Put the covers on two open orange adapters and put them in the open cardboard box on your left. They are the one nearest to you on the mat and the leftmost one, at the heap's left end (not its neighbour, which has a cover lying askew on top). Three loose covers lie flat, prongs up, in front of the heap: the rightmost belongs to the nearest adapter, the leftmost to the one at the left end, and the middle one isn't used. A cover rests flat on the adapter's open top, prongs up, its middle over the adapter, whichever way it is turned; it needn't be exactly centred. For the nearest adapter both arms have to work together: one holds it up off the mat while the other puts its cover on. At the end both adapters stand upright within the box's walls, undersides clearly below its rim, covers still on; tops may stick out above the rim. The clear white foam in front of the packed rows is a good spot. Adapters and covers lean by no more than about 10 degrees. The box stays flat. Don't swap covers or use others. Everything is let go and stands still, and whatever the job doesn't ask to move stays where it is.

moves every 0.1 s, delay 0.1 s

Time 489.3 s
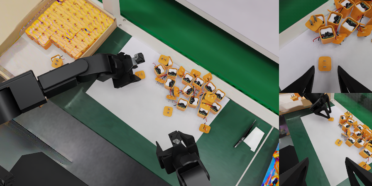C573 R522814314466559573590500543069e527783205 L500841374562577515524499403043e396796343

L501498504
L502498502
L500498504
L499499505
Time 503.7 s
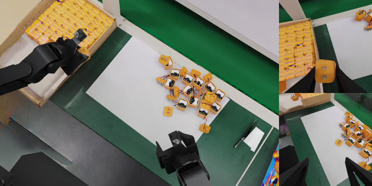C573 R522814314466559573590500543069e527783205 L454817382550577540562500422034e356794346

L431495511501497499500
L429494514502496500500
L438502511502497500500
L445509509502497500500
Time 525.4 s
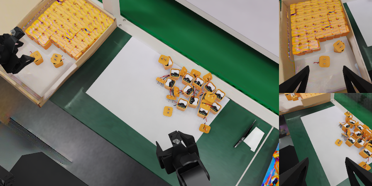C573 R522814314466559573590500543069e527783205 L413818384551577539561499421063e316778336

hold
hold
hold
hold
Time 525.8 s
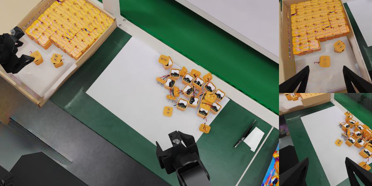C573 R522814314466559573590500543069e527783205 L413818384551577539561499421063e316778336

hold
hold
hold
hold
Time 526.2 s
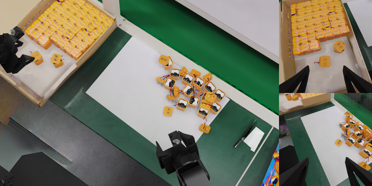C573 R522814314466559573590500543069e527783205 L413818384551577539561499421063e316777336

hold
hold
hold
hold
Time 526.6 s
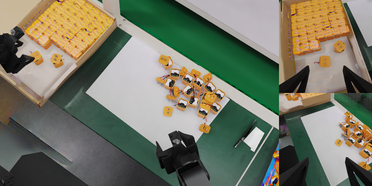C573 R522814314466559573590500543069e527783205 L413818384551577539561499421063e316777336

done
